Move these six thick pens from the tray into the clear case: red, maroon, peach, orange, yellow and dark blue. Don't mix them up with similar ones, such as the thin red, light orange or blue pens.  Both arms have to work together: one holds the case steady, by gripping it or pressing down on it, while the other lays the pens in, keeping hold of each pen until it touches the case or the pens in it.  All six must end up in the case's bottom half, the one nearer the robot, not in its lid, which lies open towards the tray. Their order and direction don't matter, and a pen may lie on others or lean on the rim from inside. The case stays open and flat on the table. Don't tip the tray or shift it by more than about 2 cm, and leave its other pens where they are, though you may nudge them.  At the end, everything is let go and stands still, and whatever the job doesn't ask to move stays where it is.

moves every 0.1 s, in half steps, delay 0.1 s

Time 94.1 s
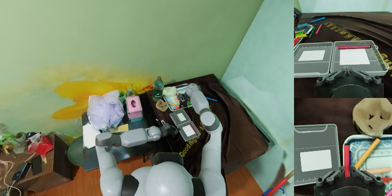C552 R575781447487598516478481596012e597684348 L571787395579550534539500408001e427731341

R517456445503544508500 L497508497
R514470430501552508500 L497508497
R516482416501554508500 L497508497
R516486418503554508500e595486432 L497508497
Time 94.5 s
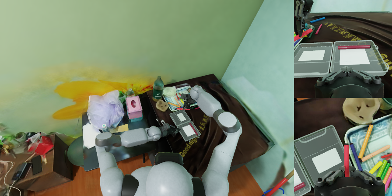C552 R580776437490597522513479597012e612675339 L571787395579550534539500408001e427731341

R518492416501552508500e589500432 L497508497
R512492418501552510500 L497508497
R514494419503554508500 L497508497
R526498417501554504500e475368464 L497508497
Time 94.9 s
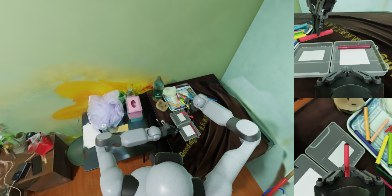C552 R583775420493596528555480581012e624664327 L571787395579550534539500408001e427731341

R544502413501560502500e474384462 L497508497
R551504408501564502500e497420454 L497508497
R545514409499562503500 L497508497
R532520413500558506500 L497508497
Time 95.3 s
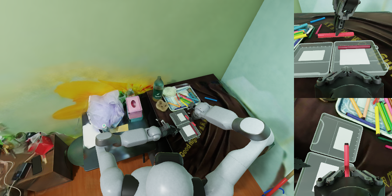C552 R590776406503595530582481553012e623652321 L571787395579550534539500408001e427731341

R517536433500538506500 L497508497
R508550451499522504500e494492502 L497508497
R505550473498510501500e472484522 L497508497
R508540487 L497508497
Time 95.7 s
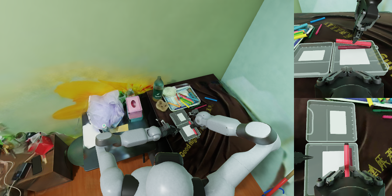C552 R593785396506595529592483536012e625652319 L571787395579550534539500408001e427731341

R502532499 L497508497
R504532499e476498523 L497508497
R503518501e478490516 L497508497
R506506498 L497508497
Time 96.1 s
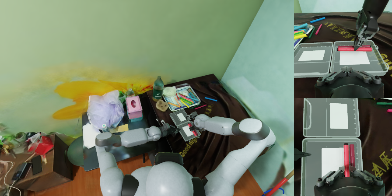C552 R593790396506595529592483536012e622652322 L571787395579550534539500408001e427731341

R504502499 L497508497
L497508497
L497508497
L497508497
L497508497
L497508497
R504498499500502500514 L497508497
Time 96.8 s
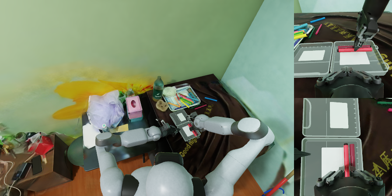C552 R593790396506595529592483536012e621651323 L571787395579550534539500408001e427731341

R504498499500502500506 L497508497
R501474502503496501500 L497508497
R496450508503492501500e480454484 L497508497
R480442545504480501500e458452502 L497508497
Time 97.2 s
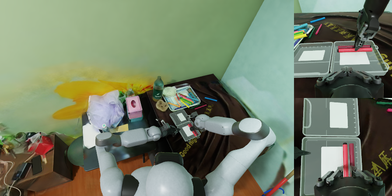C552 R593786396505595529591484538018e620649323 L571787395579550534539500408001e427731341

R466444579506468500500 L497508497
R456462612508462499500 L497508497
R445476631511460501500 L497508497
R439492635511458501500 L497508497
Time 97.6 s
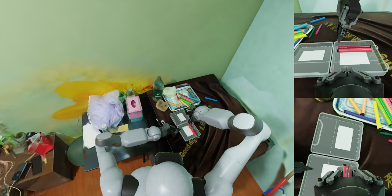C552 R583779415496594534578482560018e610647329 L571787395579550534539500408001e427731341

R443494636511456501500e435542569 L497508497
R443498636510456499500 L497508497
R446500639510458499500 L497508497
R450506627511462501500 L497508497
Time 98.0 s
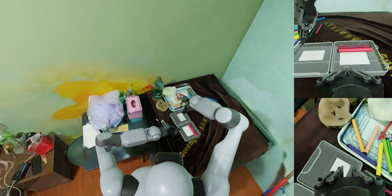C552 R569780444482592536551478583018e597660343 L571787395579550534539500408001e427731341

R459508614511468501500e458600550 L497508497
R472516579506480500500e474588534 L497508497
R476520555505492502500 L497508497
R488512527 L497508497
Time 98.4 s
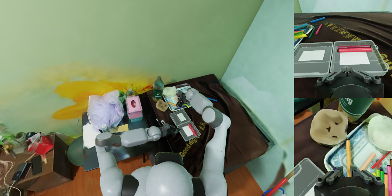C552 R564783457477590536540475588018e591672350 L571787395579550534539500408001e427731341

R498502511 L497508497
R499496504 L497508497
R499496503 L497508497
L497508497
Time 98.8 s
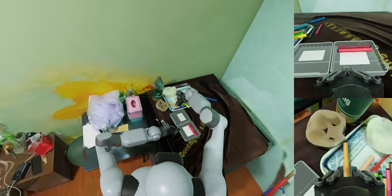C552 R564784458477590537540474588018e589676351 L571787395579550534539500408001e427731341

L497508497
L497508497
L497508497
R495508504500498500506 L497508497
R492516507500498500506 L497508497
R489524510 L497508497
R487524513500498500500 L497508497
R491518511 L497508497
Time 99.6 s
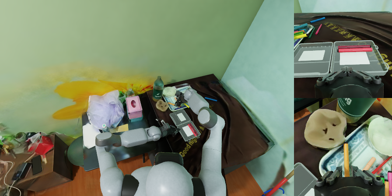C552 R562788460477590536539474589023e587679352 L571787395579550534539500408001e427731341

R496512508500498500500e501528502 L497508497
R499504504e506518500 L497508497
L497508497
L497508497
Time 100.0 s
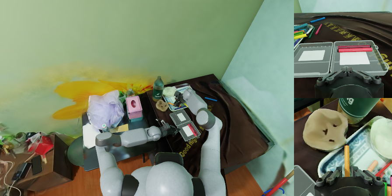C552 R561789461476590536537474589023e586683353 L571787395579550534539500408001e427731341

L497508497
L497508497
L497508497
L497508497
L497508497
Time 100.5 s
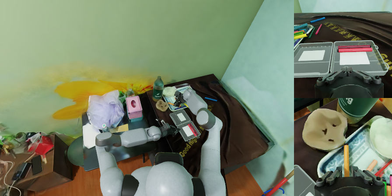C552 R561789461476590536538474589023e586683353 L571787395579550534539500408001e427731341

L497508497
R500498500500500500485 L497508497
R500498500500500500485 L497508497
R500498500500500500490 L497508497
L497508497
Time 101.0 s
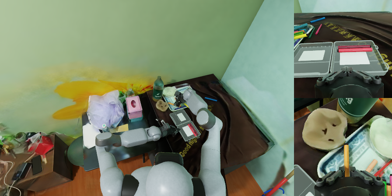C552 R561789461476590536538474589011e587683352 L571787395579550534539500408001e427731341

R501482497 L497508497
R503464497 L497508497
R517446469499512503500e560442473 L497508497
R528442440496522508500e592422454 L497508497
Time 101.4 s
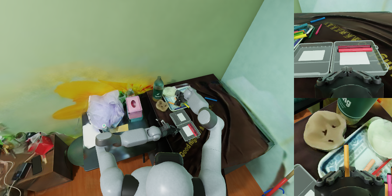C552 R564783459479591537541474587011e593677349 L571787395579550534539500408001e427731341

R531454399494532513500 L497508497
R531472373490536514500 L497508497
R533490356488538515500 L497508497
R536492359490540514500 L497508497
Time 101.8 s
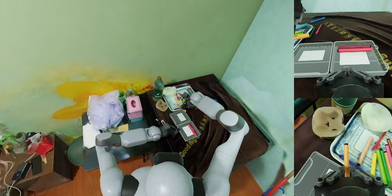C552 R576776434482590539569484570011e617664332 L571787395579550534539500408001e427731341

R534498357491538516500 L497508497
R534500359491538516500 L497508497
R537512361488540515500 L497508497
R536520363490540514500 L497508497
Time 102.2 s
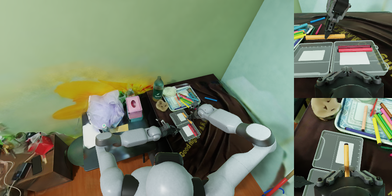C552 R584776410484591538587495550011e633663315 L571787395579550534539500408001e427731341

R528544395492524509500 L497508497
R513562426496510506500e517506471 L497508497
R507556464e494492506 L497508497
R504546482 L497508497
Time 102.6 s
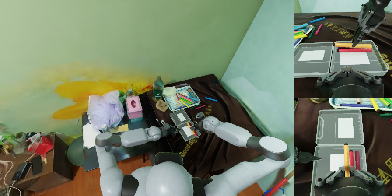C552 R589786395484591537592500538011e641666305 L571787395579550534539500408001e427731341

R497528499 L497508497
R501524497 L497508497
R502512499e488488515 L497508497
R502506499e489486512 L497508497
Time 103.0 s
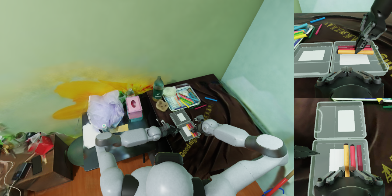C552 R589790395484591537592500539011e640665307 L571787395579550534539500408001e427731341

L497508497
L497508497
L497508497
L497508497
L497508497
L497508497
R500500500500500500506 L497508497
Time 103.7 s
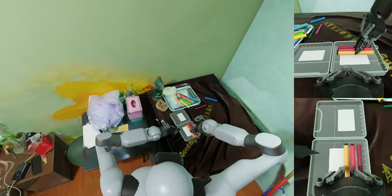C552 R589791394484592537592500539012e639664308 L571787395579550534539500408001e427731341

R500498500500500500506 L497508497
R499478503500500500505 L497508497
R498456505e490466491 L497508497
R488446540505500502500e480460509 L497508497
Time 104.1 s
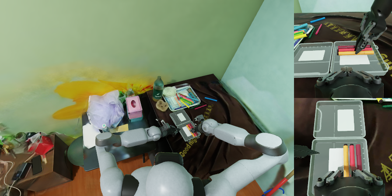C552 R589787395484592537592500538017e637662309 L571787395579550534539500408001e427731341

R484448571508500504500 L497508497
R481464604510502503500 L497508497
R478480622511502502500 L497508497
R474494627510500503500 L497508497
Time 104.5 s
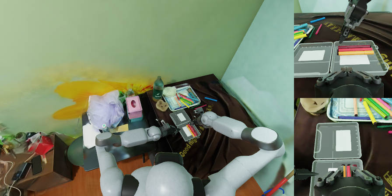C552 R585779413482589542592500538017e631659317 L571787395579550534539500408001e427731341

R476498629510500503500 L497508497
R477498630511500502500 L497508497
R476502629510502505500 L497508497
R476504629510502505500 L497508497
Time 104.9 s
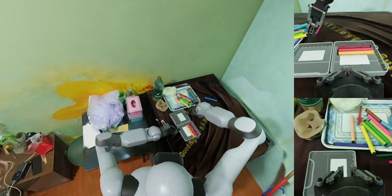C552 R579779438480586547592501538017e619665332 L571787395579550534539500408001e427731341

R479506630510502503500 L497508497
R481510617510502503500 L497508497
R485514604510502503500 L497508497
R491520573505502502500 L497508497
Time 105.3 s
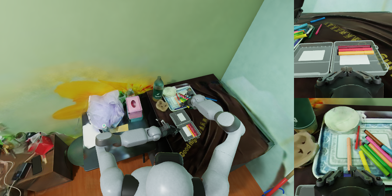C552 R574782461477582553592501538017e607675343 L571787395579550534539500408001e427731341

R495524546 L497508497
R499516522 L497508497
R500506506 L497508497
R501500502 L497508497
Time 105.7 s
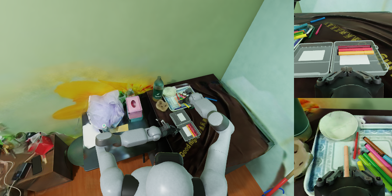C552 R573785467478581554593501538017e601681348 L571787395579550534539500408001e427731341

L497508497
L497508497
R497502499 L497508497
R497502499 L497508497
L497508497
L497508497
R497508503502500499507 L497508497
R496516506502500499507 L497508497
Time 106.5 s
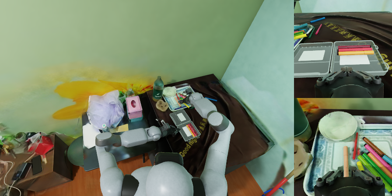C552 R573785467478581554593501538018e600682348 L571787395579550534539500408001e427731341

R494524508500502500505 L497508497
R494524513 L497508497
R495518510 L497508497
R498512507 L497508497
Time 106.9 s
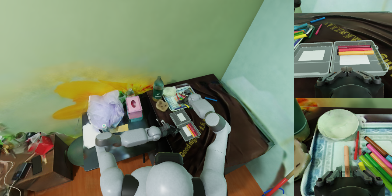C552 R572790469478581554593500537023e598686349 L571787395579550534539500408001e427731341

R501504504 L497508497
L497508497
L497508497
L497508497
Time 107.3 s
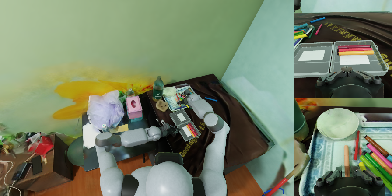C552 R572790469478581554593501537023e597687349 L571787395579550534539500408001e427731341

L497508497
L497508497
L497508497
L497508497
R501498502500500500485 L497508497
R501498502500500500485 L497508497
R502498499500500500489 L497508497
L497508497
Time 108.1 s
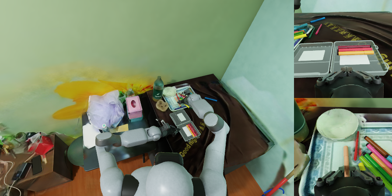C552 R572790470478581554593501537013e597687349 L571787395579550534539500408001e427731341

R501484497 L497508497
R501470497 L497508497
R507448472 L497508497
R513440445 L497508497
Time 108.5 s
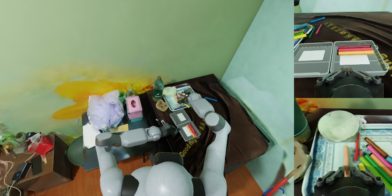C552 R573783466479581554593500536013e604679345 L571787395579550534539500408001e427731341

R514450406503498501490 L497508497
R512470380 L497508497
R513492360499496503504 L497508497
R510492361 L497508497
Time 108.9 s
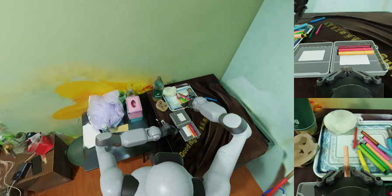C552 R577777447478580556593500537012e618669333 L571787395579550534539500408001e427731341

R512496363501498502500e597490401 L497508497
R511496365503498501490e596508393 L497508497
R508500364 L497508497
R505500367501496504504 L497508497
